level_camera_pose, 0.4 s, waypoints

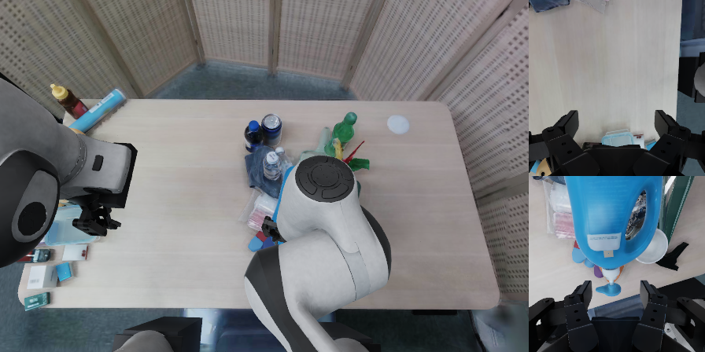R 64 645 81, -3 99 -11, 94 -1 -34, 55. L -267 531 148, 1 100 0, -6 0 -100, 85. Camera 839, 1 94 35, 100 -1 0
R516661270497599489594499466055 L433633287501600500494500400085

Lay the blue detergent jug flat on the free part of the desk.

R513685266494599487597502474055
